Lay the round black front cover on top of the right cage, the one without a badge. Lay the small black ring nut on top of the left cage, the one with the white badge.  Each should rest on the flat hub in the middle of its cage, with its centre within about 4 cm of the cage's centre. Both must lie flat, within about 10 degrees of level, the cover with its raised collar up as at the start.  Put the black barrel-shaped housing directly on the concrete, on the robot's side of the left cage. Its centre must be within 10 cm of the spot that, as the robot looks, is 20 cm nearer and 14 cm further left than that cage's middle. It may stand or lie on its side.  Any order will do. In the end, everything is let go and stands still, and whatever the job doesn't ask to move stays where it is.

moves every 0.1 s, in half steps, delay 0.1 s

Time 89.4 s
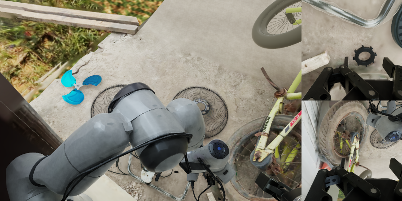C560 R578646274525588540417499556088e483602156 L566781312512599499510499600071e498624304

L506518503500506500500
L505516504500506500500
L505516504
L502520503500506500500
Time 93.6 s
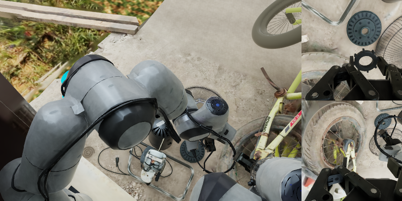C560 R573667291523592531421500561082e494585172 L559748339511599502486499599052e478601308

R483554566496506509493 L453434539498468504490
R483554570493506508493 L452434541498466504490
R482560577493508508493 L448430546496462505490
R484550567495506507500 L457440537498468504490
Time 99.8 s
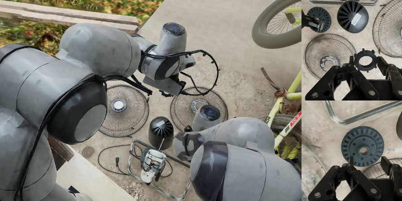C560 R551767343501600502432500573059e545612271 L516716380501600497410502544052e457586303

L440594512483506491490e535532533
L429606521488506491490e544538537
L416610530492506491490e552544537
L404608537498504492490e558546533
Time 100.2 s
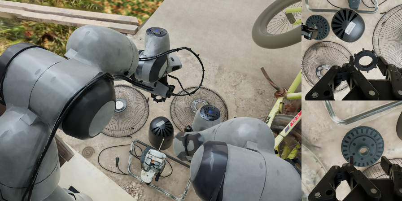C560 R551767343501600502432500573059e545612271 L507725380506599488410510543052e459588305

L393598546504504495490e562548527
L381584555512504497490e563546521
L373566564519506501490e564546514
L369548569524506505490e562544508
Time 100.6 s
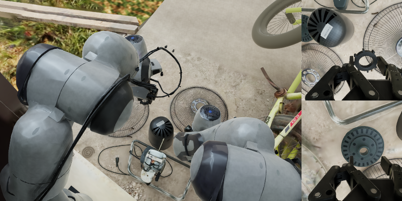C560 R551767343501600502432500573059e545612271 L492738384511599488410515541052e466593308

L368532572527506507490e561542502
L373516571529508511490e559540498
L382504568530508512490e554536494
L397494562528510516490e549532493
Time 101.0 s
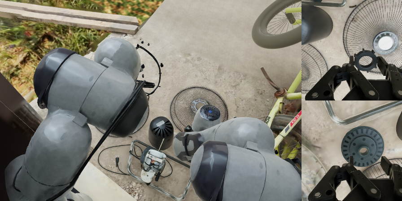C560 R551767343501600502432500573059e545612271 L474741393512599499410511541052e473597308

L417492553525510515490e543528494
L440494540519510512490e534524494
L460498528513510511490e527520498
L472502519509508511490
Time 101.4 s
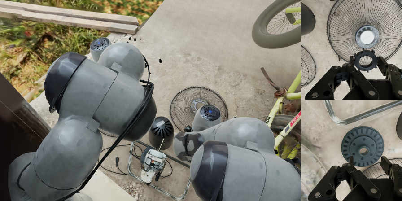C560 R551767343501600502432500573059e545612271 L464740398509599508410505543052e477599307

L478504517506508510490
L481504515505508509490
L481504515505508509490
L481504515505508509490
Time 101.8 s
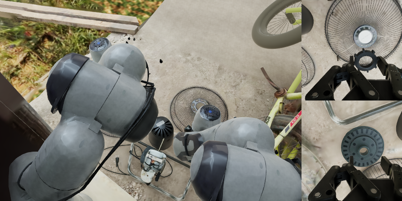C560 R551767343501600502432500573059e545612271 L463739399508599509410504543052e477600307

L481504515505508509490
L481504515505508509490
L481504515505508509490
L483504514505506509490
L488504511503504505490
L496504509
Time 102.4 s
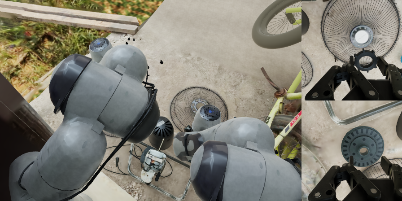C560 R551767343501600502432500573059e545612271 L460740400505599510411500545052e478601307

L501502509
L501500509
L502498508
L502498508
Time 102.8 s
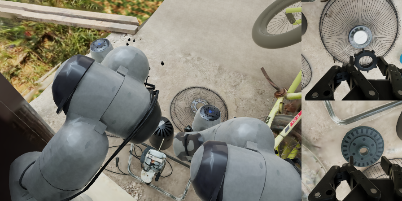C560 R551767343501600502432500573059e545612271 L460740400505599511411500546052e479601307

L502498508
L502498508
L502498508
L501500506
L500500504
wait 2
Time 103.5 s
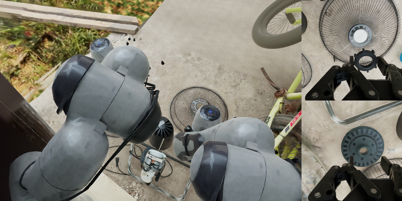C560 R551767343501600502432500573059e545612271 L461740401505599511411499546052e479602307

hold
R499516498 L496532498
R499532498 L496560493
R499548498 L492588491
R500544500 L492582493
R501542502 L491588496
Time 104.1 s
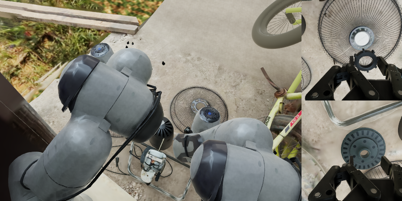C560 R551771342501600502432499573059e545614272 L460746399506599511411500546052e481605309

R500534504 L493584500
R502526503 L496582500
R502522503 L496576500
R502514503 L497552502
